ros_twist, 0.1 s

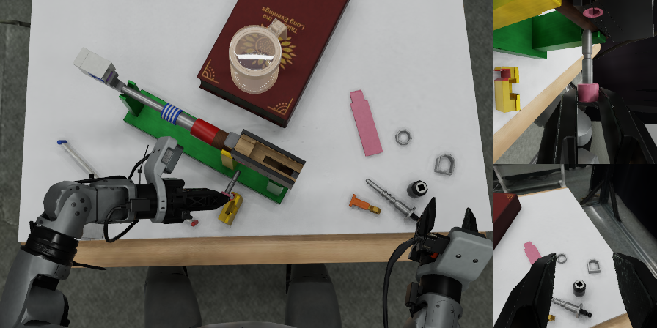R 187 -284 212, 88 -33 -34, -35 -94 0, 44. L 227 24 130, 5 -90 -44, -24 -44 86, 15. Camera 125 -11 952, 18 -1 -98, -4 -100 0

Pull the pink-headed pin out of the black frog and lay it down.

right_twist: {linear: {x: 0.000, y: 0.000, z: 0.000}, angular: {x: 0.00, y: 0.00, z: 0.00}}
right_gripper: {position: 0.044}
left_twist: {linear: {x: 0.000, y: 0.000, z: 0.000}, angular: {x: 0.00, y: 0.00, z: 0.00}}
left_gripper: {position: 0.000}
